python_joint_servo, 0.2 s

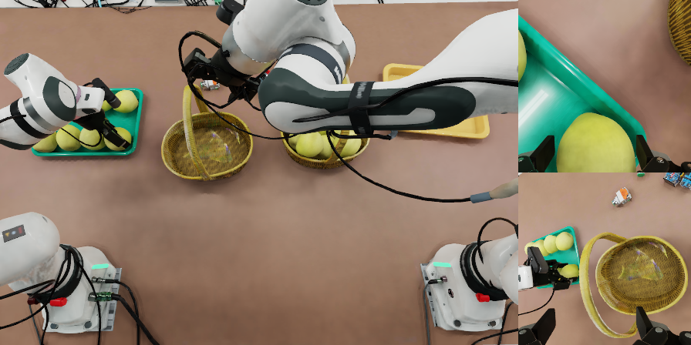R joints 33 14 29 -102 -2 144 73, 358 130 351, 17 47 -87, -17 -85 -49, 88. L joints 26 11 -30 -151 -28 156 70, 405 465 31, -5 -28 -96, -73 -64 23, 86. Camera -53 20 938, 35 1 -94, -1 -100 -1
right.servo_j([0.579, 0.252, 0.503, -1.776, -0.037, 2.514, 1.280])
right.gripper.move(0.088)
left.servo_j([0.458, 0.184, -0.518, -2.632, -0.481, 2.715, 1.215])
left.gripper.move(0.086)

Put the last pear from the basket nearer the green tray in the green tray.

right.servo_j([0.489, 0.071, 0.520, -1.998, 0.185, 2.591, 1.220])
right.gripper.move(0.089)
left.servo_j([0.457, 0.175, -0.517, -2.634, -0.481, 2.708, 1.213])
left.gripper.move(0.089)
